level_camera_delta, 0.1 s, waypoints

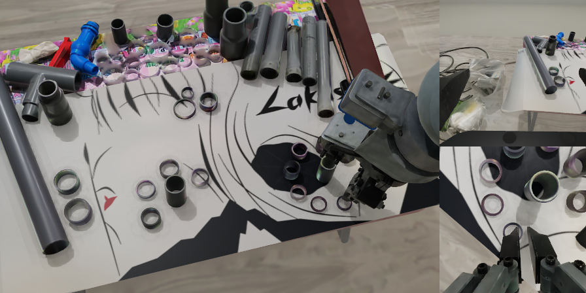R 171 690 306, -15 98 14, 50 -5 86, 10. L -247 489 64, -29 30 91, 95 -2 31, 101. Camera 705, 0 88 48, 100 0 0

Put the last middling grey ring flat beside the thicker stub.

R500498500500500500499
